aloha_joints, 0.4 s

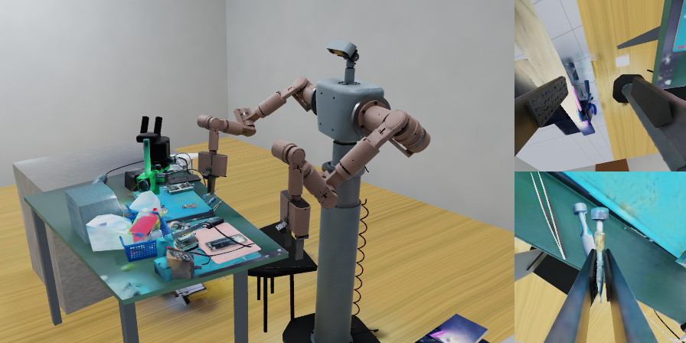R joints -44 62 58 -81 47 101 -15, 513 -332 44, 12 10 -99, 65 -76 0, 8. L joints -128 -107 84 -104 25 139 14, 422 417 119, 0 -1 -100, 0 -100 1, 82. Camera 982 1617 873, -32 -88 -34, -94 34 0
[-2.236, -1.866, 1.469, -1.808, 0.445, 2.419, 0.239, 1.00, -0.766, 1.082, 1.008, -1.415, 0.817, 1.764, -0.269, 0.10]

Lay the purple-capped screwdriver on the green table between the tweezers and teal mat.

[-2.236, -1.866, 1.469, -1.808, 0.445, 2.419, 0.239, 1.00, -0.722, 1.302, 0.905, -1.368, 0.735, 1.773, -0.267, 0.00]
